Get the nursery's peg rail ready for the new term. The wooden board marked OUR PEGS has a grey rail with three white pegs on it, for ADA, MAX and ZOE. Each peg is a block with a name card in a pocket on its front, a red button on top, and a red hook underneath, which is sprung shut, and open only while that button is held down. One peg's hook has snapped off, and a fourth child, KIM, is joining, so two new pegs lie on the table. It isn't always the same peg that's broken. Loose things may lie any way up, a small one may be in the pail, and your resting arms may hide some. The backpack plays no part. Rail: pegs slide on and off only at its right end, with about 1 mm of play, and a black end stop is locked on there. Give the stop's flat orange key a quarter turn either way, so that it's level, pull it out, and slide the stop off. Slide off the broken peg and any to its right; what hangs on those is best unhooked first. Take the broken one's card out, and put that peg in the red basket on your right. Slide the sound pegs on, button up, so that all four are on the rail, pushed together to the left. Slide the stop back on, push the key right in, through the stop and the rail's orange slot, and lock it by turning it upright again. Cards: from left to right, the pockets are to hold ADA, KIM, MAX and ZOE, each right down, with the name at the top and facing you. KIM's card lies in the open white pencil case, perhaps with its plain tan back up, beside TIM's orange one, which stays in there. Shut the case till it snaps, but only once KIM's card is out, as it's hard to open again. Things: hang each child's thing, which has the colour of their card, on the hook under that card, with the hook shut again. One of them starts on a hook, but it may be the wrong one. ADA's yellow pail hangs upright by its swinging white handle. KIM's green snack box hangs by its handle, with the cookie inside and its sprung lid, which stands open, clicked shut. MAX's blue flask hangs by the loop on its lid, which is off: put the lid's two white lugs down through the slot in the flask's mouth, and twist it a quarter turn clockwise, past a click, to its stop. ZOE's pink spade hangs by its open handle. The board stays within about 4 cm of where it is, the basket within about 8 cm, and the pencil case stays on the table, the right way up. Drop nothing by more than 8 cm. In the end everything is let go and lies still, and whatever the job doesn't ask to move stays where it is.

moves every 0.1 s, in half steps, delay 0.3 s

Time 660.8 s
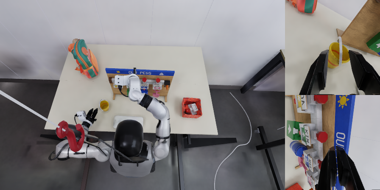C563 R483685377486571569500430572000e519667315 L422741349525524594587451489031e406697277

L512494511
L507498504e502516486
L506500500e500512484
L508492502
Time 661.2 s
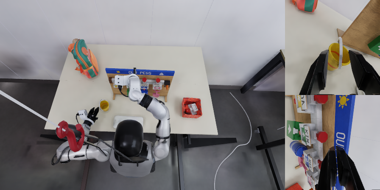C563 R483685377486571569500430572000e519667315 L423742352525524594586451490031e406701275

L508490502503504505500
L506490501
L506490501
L504494501
